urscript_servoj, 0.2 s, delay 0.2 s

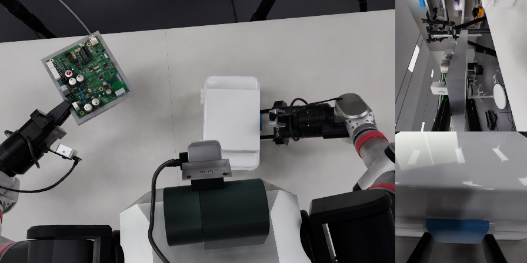R joints -29 -41 40 -45 45 -64 -45, 261 -181 55, 9 87 -48, 99 -10 0, 59. L joints -13 48 -21 -54 172 73 -41, 329 311 211, 64 -77 -1, 0 1 -100, 16. Camera 85 14 1212, 15 -1 -99, -10 -100 0
servoj([-0.5144, -0.7201, 0.6956, -0.7890, 0.7768, -1.1187, -0.7850]) # right
rq_move(82) # right
servoj([-0.2278, 0.8447, -0.3656, -0.9387, 2.9939, 1.2766, -0.7226]) # left
rq_move(207) # left

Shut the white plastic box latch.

servoj([-0.4923, -0.7616, 0.6835, -0.8440, 0.7707, -1.1230, -0.7683]) # right
rq_move(80) # right
rq_move(255) # left
